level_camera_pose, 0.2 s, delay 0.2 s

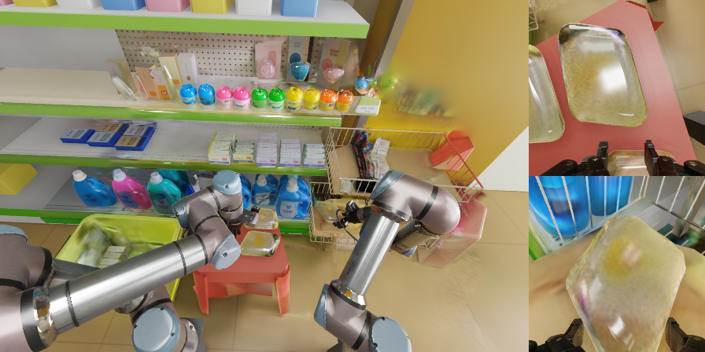R 451 1132 746, -42 82 39, 68 0 74, 83. L -90 785 434, 0 100 0, -32 0 -95, 40. Camera 1320, 2 72 69, 100 -2 0
R613783437458582539568500574083 L477696359500600500468500405040

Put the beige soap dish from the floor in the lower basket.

R613783437459582538568500574088 L477699359500600500469500405040
